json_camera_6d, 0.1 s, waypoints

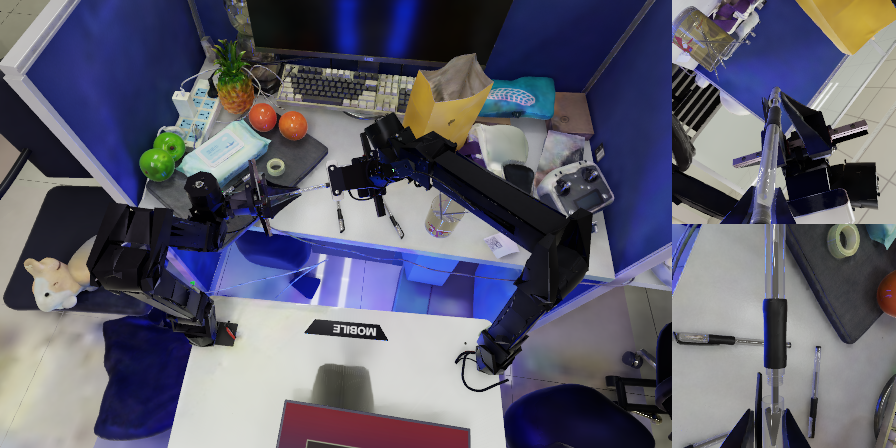R 41 -93 862, -45 8 89, -22 -98 -2, 13. L -88 -67 847, 97 -21 13, -15 -92 -37, 8. Camera 894, 1 -47 -88
{"right": {"position": [0.041, -0.093, 0.862], "rotation": [-0.866, 0.204, -0.456, -0.218, -0.976, -0.024], "gripper": 0.013}, "left": {"position": [-0.088, -0.067, 0.847], "rotation": [-0.196, -0.338, 0.920, -0.151, -0.917, -0.369], "gripper": 0.008}}

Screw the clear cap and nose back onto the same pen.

{"right": {"position": [0.034, -0.094, 0.860], "rotation": [-0.866, 0.192, -0.461, -0.205, -0.978, -0.020], "gripper": 0.000}, "left": {"position": [-0.089, -0.067, 0.848], "rotation": [-0.195, -0.338, 0.921, -0.151, -0.917, -0.369], "gripper": 0.000}}
